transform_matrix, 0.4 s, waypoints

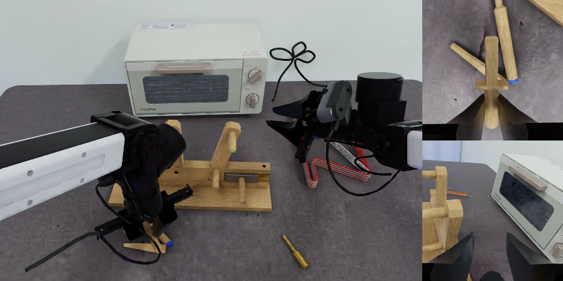R 446 -109 206, 52 82 -25, 86 -48 19, 32. L 284 128 66, -1 0 -100, 47 -88 0, 14. Camera -38 32 606, 73 -3 -69, -3 -100 0
right matrix: -0.035 0.856 0.516 0.446 0.317 -0.480 0.818 -0.109 0.948 0.192 -0.254 0.206; gripper: 0.032
left matrix: 0.882 0.471 -0.006 0.284 0.471 -0.882 -0.002 0.128 -0.006 -0.001 -1.000 0.066; gripper: 0.014

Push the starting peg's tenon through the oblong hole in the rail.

right matrix: -0.034 0.856 0.515 0.446 0.317 -0.480 0.818 -0.108 0.948 0.191 -0.255 0.206
left matrix: 0.997 -0.073 0.002 0.374 -0.073 -0.997 0.000 0.215 0.002 -0.001 -1.000 0.062; gripper: 0.000
